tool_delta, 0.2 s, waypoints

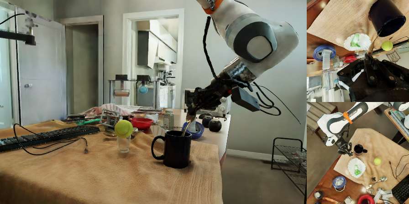R 138 89 639, -60 67 45, -75 -27 -60, 8. Camera 252, 0 10 99, 100 -4 0

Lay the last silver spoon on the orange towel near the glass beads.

R466496486498500502492
